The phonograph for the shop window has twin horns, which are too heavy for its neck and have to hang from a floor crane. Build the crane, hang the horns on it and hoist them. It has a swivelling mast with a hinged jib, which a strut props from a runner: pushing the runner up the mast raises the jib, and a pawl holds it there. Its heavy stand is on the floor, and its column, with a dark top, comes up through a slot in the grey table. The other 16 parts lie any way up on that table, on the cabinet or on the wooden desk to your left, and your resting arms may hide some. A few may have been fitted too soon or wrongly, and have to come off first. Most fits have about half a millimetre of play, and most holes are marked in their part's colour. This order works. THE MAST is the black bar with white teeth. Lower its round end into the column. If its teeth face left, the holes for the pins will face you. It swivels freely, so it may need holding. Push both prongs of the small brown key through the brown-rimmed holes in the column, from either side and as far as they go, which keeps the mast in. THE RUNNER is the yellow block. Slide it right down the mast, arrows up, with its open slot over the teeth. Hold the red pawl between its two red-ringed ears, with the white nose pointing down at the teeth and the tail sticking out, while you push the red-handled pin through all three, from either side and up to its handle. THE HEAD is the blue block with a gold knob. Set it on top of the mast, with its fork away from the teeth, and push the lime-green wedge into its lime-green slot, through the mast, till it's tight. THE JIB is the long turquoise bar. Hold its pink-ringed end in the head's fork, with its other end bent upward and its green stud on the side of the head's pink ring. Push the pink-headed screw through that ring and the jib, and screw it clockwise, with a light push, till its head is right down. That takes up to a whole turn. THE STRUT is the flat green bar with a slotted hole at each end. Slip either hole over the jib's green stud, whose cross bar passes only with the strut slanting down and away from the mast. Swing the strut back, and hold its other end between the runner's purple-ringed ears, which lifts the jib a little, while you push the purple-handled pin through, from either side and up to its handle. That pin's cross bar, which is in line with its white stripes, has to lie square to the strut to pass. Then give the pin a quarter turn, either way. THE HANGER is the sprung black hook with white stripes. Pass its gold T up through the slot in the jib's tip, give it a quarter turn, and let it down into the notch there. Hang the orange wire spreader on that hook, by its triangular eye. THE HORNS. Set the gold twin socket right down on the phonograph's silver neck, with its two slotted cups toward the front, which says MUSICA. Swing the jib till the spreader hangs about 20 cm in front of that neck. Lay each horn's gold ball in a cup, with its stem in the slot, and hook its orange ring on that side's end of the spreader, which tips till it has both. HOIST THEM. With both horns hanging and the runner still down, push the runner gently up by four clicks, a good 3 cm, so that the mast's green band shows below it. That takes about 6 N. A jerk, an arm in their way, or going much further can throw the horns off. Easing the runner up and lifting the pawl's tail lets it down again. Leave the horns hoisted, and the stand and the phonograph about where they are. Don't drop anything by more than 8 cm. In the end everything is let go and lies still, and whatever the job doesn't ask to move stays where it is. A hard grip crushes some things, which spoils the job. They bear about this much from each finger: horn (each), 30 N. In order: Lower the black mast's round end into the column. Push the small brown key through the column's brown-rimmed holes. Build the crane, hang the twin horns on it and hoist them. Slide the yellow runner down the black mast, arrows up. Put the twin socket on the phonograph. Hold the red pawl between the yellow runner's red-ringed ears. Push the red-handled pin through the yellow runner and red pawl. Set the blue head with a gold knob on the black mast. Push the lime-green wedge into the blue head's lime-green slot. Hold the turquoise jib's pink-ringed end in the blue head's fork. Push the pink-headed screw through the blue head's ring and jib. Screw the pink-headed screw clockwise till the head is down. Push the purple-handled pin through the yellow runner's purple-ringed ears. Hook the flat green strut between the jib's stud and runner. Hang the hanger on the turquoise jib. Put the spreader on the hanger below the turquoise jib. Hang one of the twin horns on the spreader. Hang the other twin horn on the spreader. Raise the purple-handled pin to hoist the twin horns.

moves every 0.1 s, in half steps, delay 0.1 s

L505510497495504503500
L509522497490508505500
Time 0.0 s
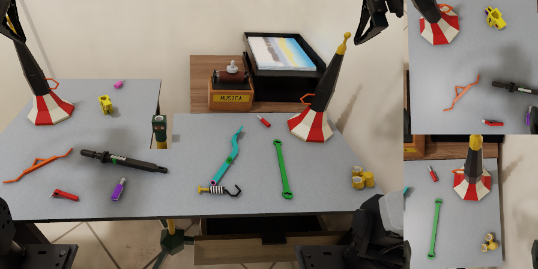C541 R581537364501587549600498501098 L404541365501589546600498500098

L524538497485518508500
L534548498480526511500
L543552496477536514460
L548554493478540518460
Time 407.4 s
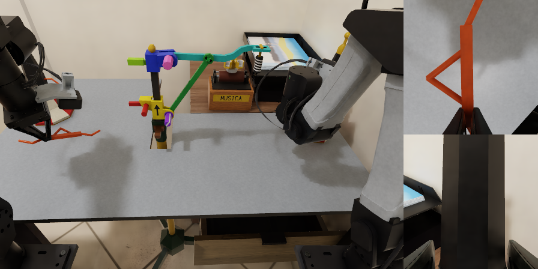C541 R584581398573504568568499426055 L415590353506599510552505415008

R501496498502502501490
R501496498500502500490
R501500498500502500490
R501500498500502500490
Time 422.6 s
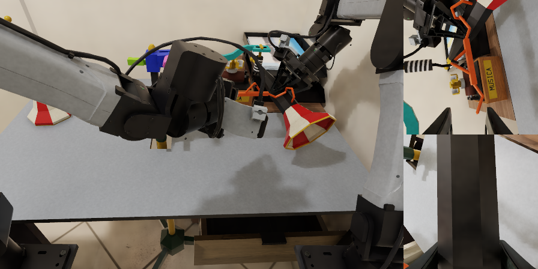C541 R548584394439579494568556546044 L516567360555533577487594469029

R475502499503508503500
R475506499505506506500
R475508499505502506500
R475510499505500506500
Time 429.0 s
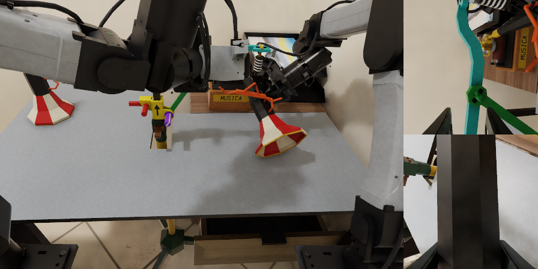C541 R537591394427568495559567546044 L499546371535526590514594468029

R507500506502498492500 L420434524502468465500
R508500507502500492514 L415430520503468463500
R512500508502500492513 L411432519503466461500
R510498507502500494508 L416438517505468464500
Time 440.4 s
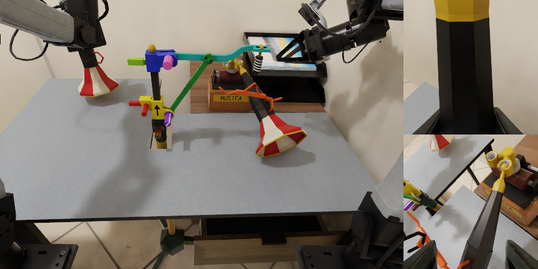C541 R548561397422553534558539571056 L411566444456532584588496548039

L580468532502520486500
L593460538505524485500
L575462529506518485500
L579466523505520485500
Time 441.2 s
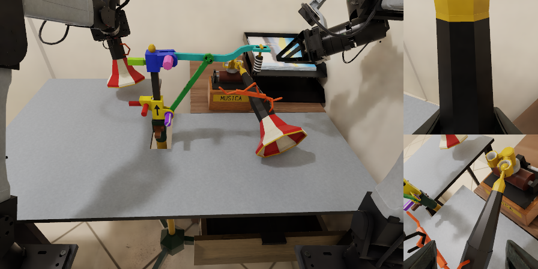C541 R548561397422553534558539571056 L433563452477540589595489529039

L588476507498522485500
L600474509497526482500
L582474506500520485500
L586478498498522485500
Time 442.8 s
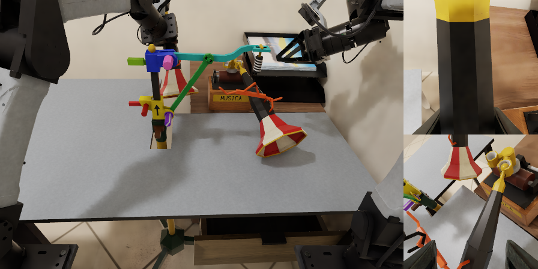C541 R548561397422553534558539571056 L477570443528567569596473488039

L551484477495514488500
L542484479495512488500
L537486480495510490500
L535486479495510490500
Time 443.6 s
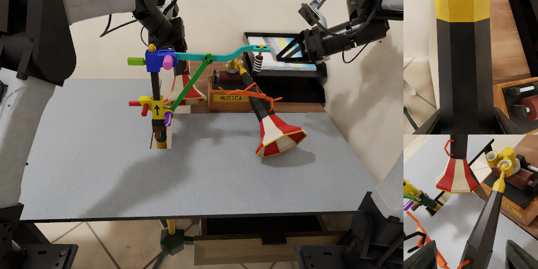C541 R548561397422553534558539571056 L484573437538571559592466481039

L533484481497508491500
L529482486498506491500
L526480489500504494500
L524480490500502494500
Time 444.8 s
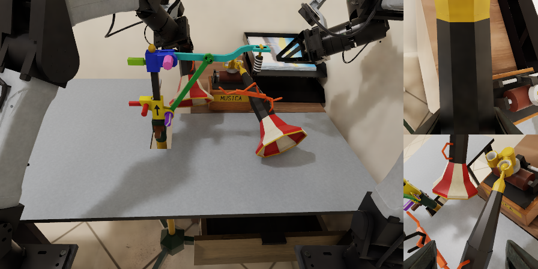C541 R548561397422553534558539571056 L488572435542571556590462479039

L498496499
L498496499
L498496499
L498496499
L498496499
L498496499
L498496499
L501498496498502499500
L506500493
L519502487493506496500
L530506482490510493500
L543508473487512488500
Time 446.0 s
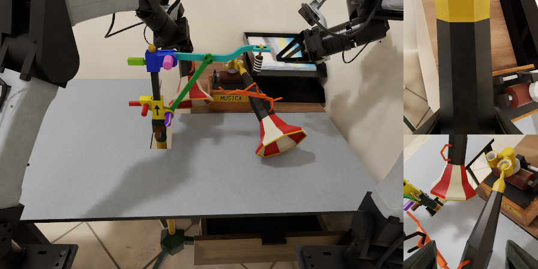C541 R548561397422553534558539571056 L489571433545572553589460478039

L551520467483516487500
L550536452476516489500
L545540447474516488500
L542538444475514486500
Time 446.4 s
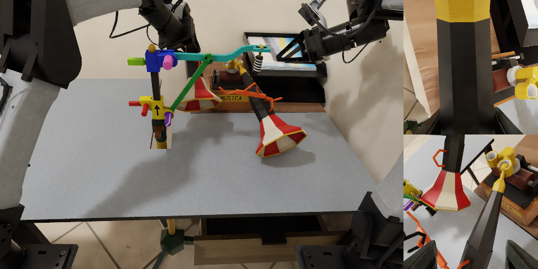C541 R548561397422553534558539571056 L496572427553573543585453476039

L535540437475514486500
L526526433477512487500
L521502429482512484500
L522482433484512483500
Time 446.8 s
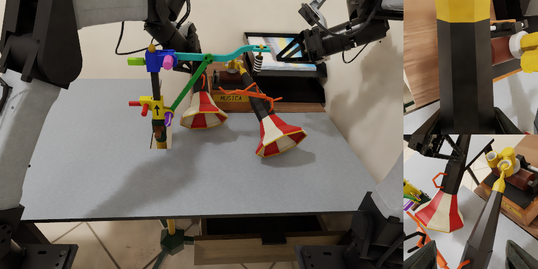C541 R548561397422553534558539571056 L499582418557576531582447479039

L523480438484514483500
L525488443484518485500
L523496442483520489500
L523498444482522490500
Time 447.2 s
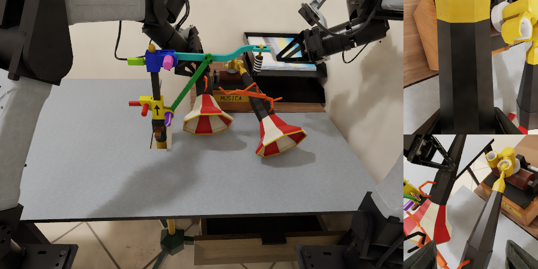C541 R548561397422553534558539571056 L501580411563574522577440479039

L525494451484524491500
L523490465490520491500
L525488478495520490500
L525502480492520493500
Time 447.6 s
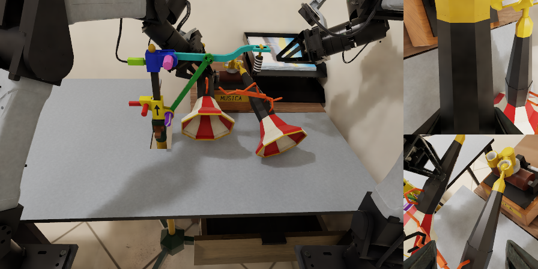C541 R548561397422553534558539571056 L503577404567574510574436479039

L525510480489520495500
L523520486491516495500
L521522485491516495500
L522520483488516497500
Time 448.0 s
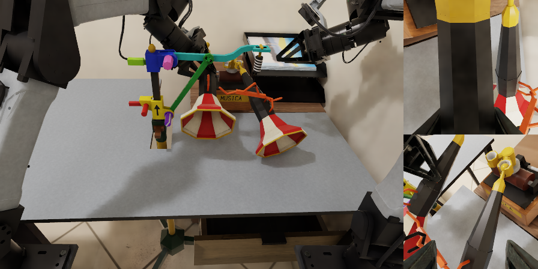C541 R548561397422553534558539571056 L505576402568573503572434478039

L524516484487518494500
L522518488491516495500
L519518491495514494500
L514518494497510497500
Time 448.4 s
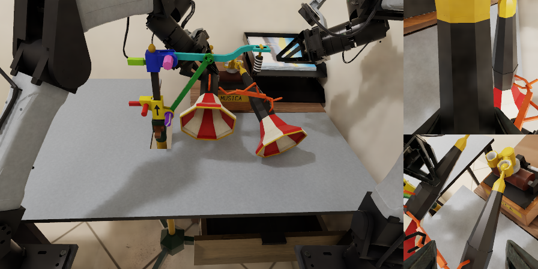C541 R548561397422553534558539571056 L506576401569572498570432478039

L511518493497508497500
L510520495497508497500
L510522495496508499500
L507520496496506499500
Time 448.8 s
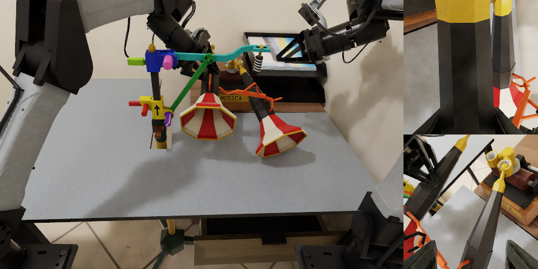C541 R548561397422553534558539571056 L507577401570572496569431477039

L506514495
hold
hold
hold
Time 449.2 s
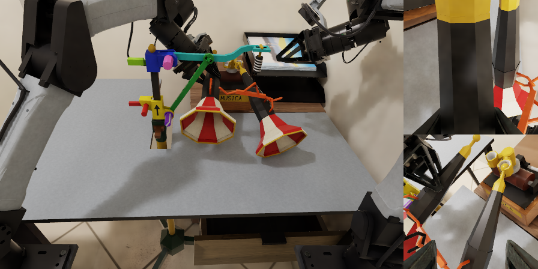C541 R548561397422553534558539571056 L508579400570571494568431477039

hold
L496500499501496502500
L495500496501492504500
L496504493502488507500
L497492491504482507500
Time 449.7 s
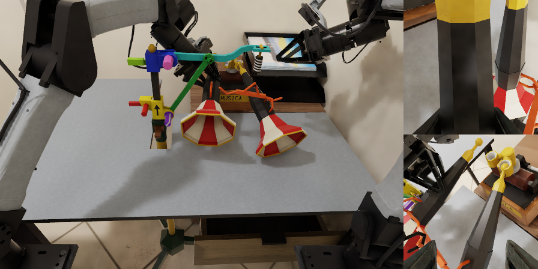C541 R548561397422553534558539571056 L509584400569572493569431478039

L500474492507482506500
L504464495507482504500
L509468505508486502500
L514478510506488502500
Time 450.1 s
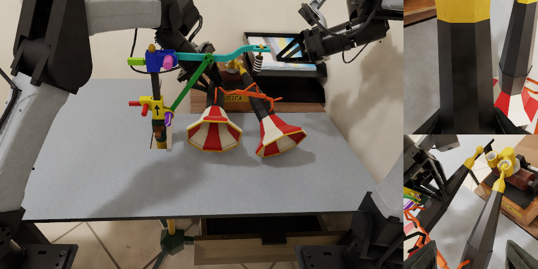C541 R548561397422553534558539571056 L511584398568573498571433479039

L513484512508492502500
L515486513512496502500
L516492515512498502500
L515500513510498503500
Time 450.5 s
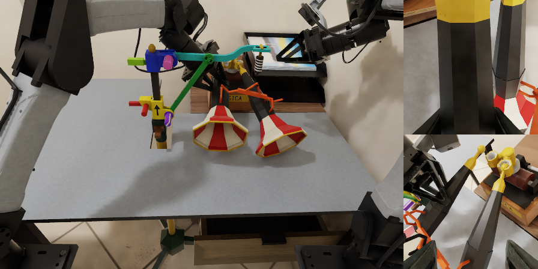C541 R548561397422553534558539571056 L515582398569572499570433477039

L510502515508498502500
L509508511505500504500
L510508509503504503500
L512508503502508501500
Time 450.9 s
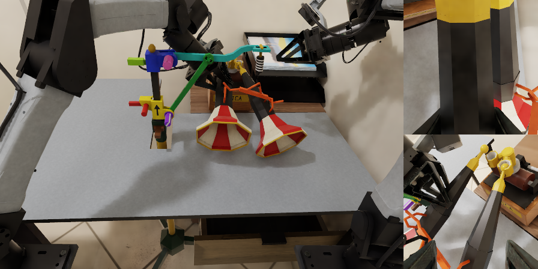C541 R548561397422553534558539571056 L516582398569572499570433475039

L512506503500508500500
L508504502500506500500
L505500504
L501498502
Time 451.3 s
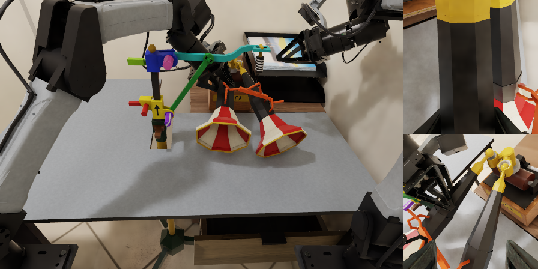C541 R548561397422553534558539571056 L518584398569572496569433473039

L501498502
hold
hold
hold
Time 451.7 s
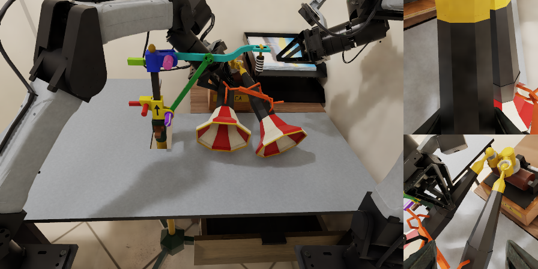C541 R548561397422553534558539571056 L518583399569572497569433472039

hold
hold
hold
hold
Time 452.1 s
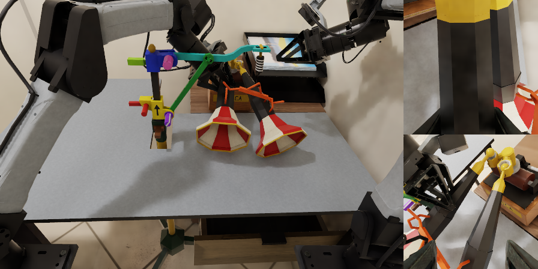C541 R548561397422553534558539571056 L518583399569572496569433472039

hold
L494496500
L487494500500496500500
L475494505498492501500
L464494510498488501500
L459482511499486502500
L454474507499484502500
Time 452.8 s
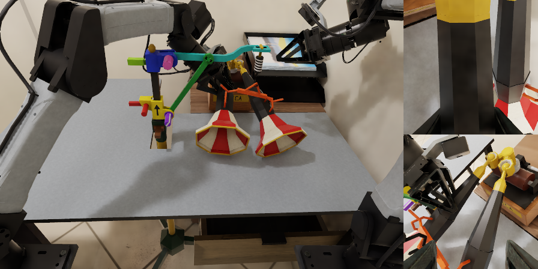C541 R548561397422553534558539571056 L517586398569573496569433473039

L448468507499482504500
L441468508496480505500
L443472508496478507500
L443474508493478508500
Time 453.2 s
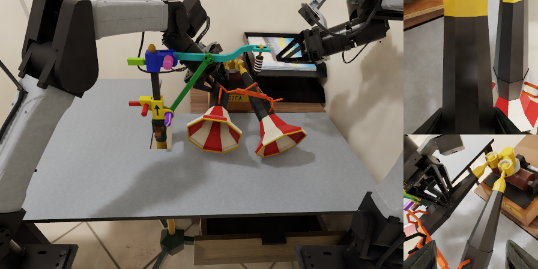C541 R548561397422553534558539571056 L514584399569572499569433473039

L445472509493478508500
L445466511494478507500
L454470507494482505500
L464476502494486505500
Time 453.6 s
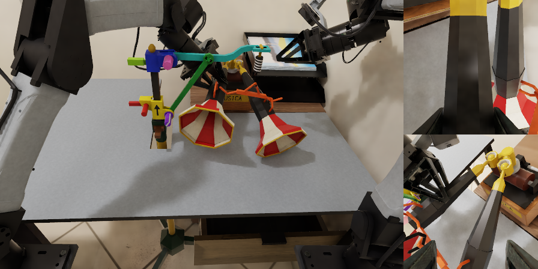C541 R548561397422553534558539571056 L512581399569572500570433475039

L473480498495488503500
L480480496495490503500
L483482495494492500500
L483480495494492500500
L483482495494492500500
L483482495494492500500
L483480495494492500500
L483480495494492500500
L483480495494492500500
L483482495496492501500
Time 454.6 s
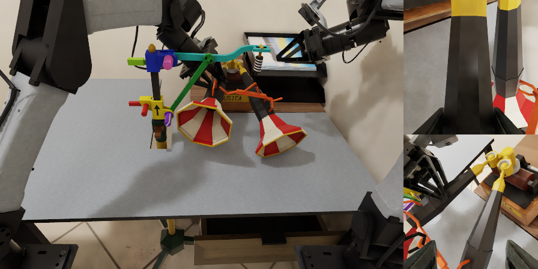C541 R548561397422553534558539571056 L512581399569572500570433477039

L485484495496492501500
L485490495496494501500
L489496495
L491498495
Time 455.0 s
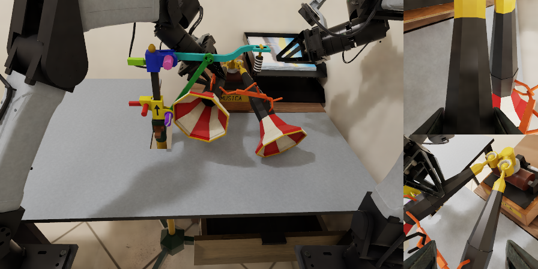C541 R548561397422553534558539571056 L511579399569572502571432479039

L493502496
L493502494
L493502494
L493502494
L493502494
L493502494
L493502494
L493502494
L493502494
L493502494
L497502497499500502507
L499500498
L509506497
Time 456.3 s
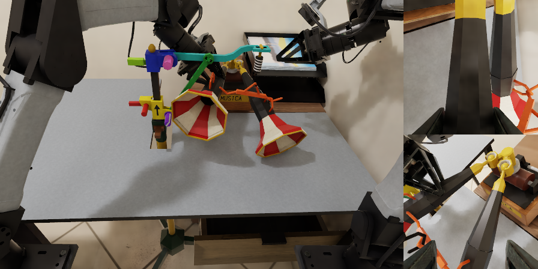C541 R548561397422553534558539571056 L511579399569572502571432479039

L516512494
L516514496
L517516499
L520520497499502504500
L522524496
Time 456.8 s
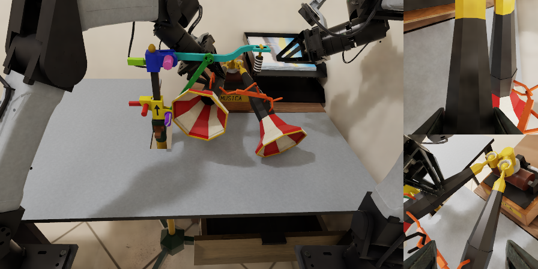C541 R548561397422553534558539571056 L511579399569572502571432480039

L528526498
L521526498
L513526500499502504500
L508524500
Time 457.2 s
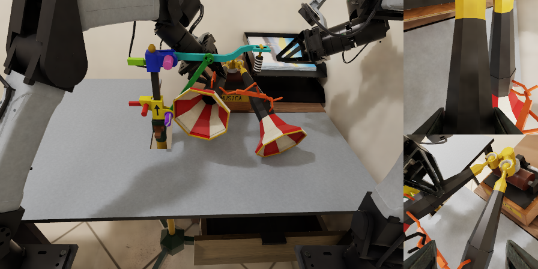C541 R548561397422553534558539571056 L511578399569572502571433481039

L510524501
L510524501
L510524501
L510524501
L510524501
L510524501
L510524501
L508524500
L506522500
L506518502
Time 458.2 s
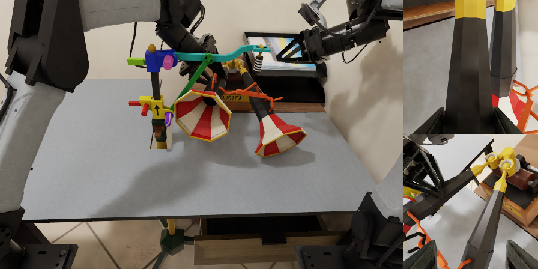C541 R548561397422553534558539571056 L512580399569573501572433481039

L502514501
L499508502
L497504503
L497504503
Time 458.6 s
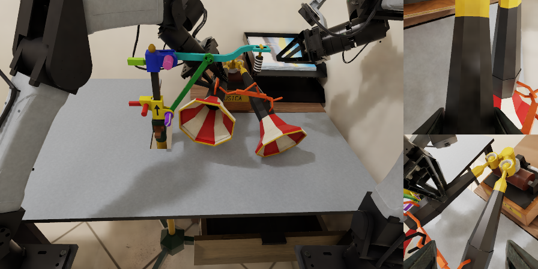C541 R548561397422553534558539571056 L513581399568573501572433480039

L497502503
L497502503
L497502503
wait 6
L504502499499498502500
L509504497497498503500
L509504497
L512504495499496504500
L512504495498496506500
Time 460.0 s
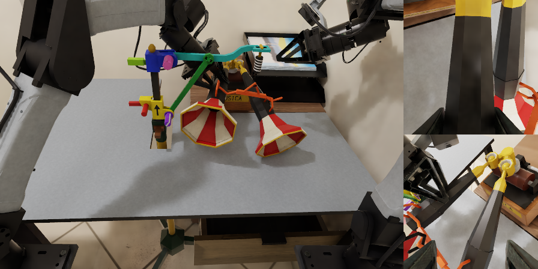C541 R548561397422553534558539571056 L513582399567574501573435480039

L514504496496494505500
L516502494494494505500
L511500497497494503500
L506496500
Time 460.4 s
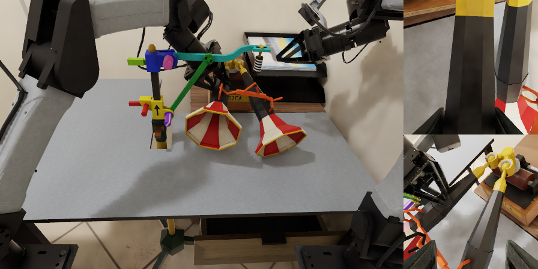C541 R548561397422553534558539571056 L515583398564577501575437482039

L502494501
L504494501
L504494499
L502494499
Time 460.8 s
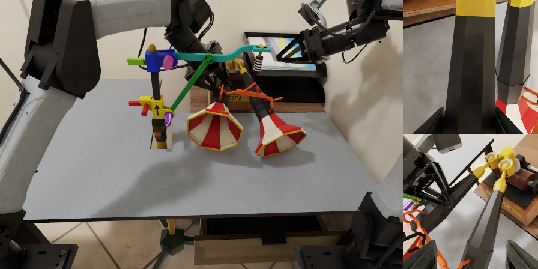C541 R548561397422553534558539571056 L515583398564577501576437482039

L502494499
L502494499
L502494499
L502494499
L502494501
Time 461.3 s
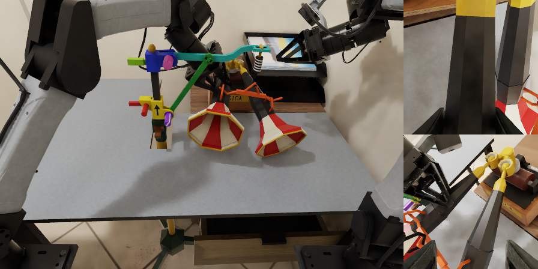C541 R548561397422553534558539571056 L515583398564577501576437483039

L500494500
L500496500
L500496500
L500496500
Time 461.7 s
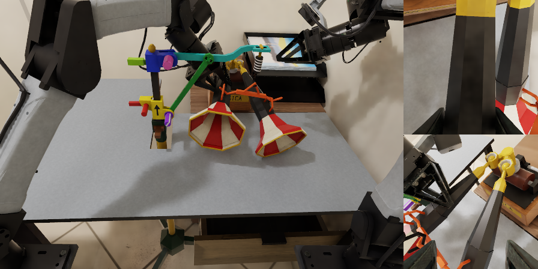C541 R548561397422553534558539571056 L515583398564577502576437484039

L500496500
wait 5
L506500500
L513506498500500500500
L514516496
L512526493499504502500
L511536493499506504500
L511542493501508504500
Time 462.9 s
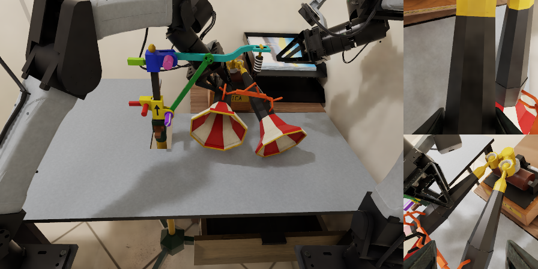C541 R548561397422553534558539571056 L516583398563577502577438485039

L509544490499508504500
L512540493501508502500
L515534498504510501500
L517534499506510502500
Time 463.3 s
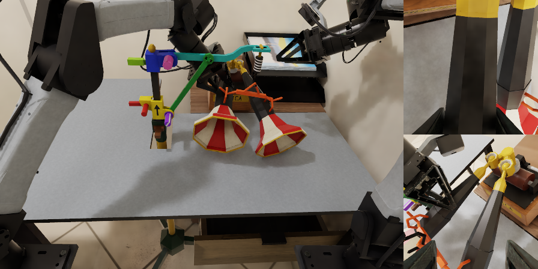C541 R548561397422553534558539571056 L517585398563578503577438484039

L519532499506510502500
L515524500504508501500
L508518500502506501500
L506514500502506501500
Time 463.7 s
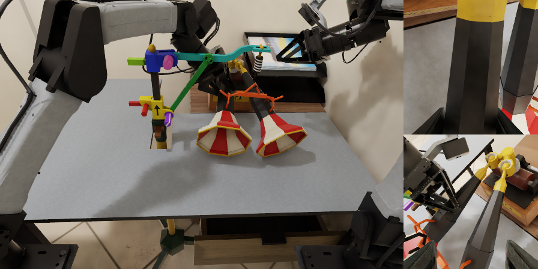C541 R548561397422553534558539571056 L518587399562578503577439483039

L506512500502506499500
L506512500504506499500
L507514498502506501500
L507514498502506501500
L506512500504506499500
L506512500502506499500
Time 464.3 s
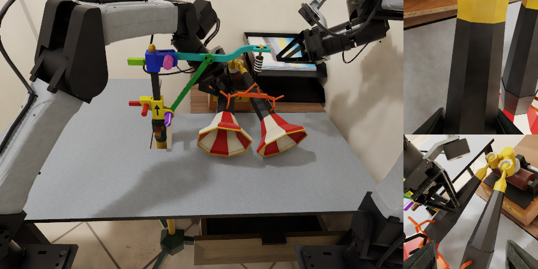C541 R548561397422553534558539571056 L518587399562578502577439483039

L505510497
L503510497
L503506497
L503504497
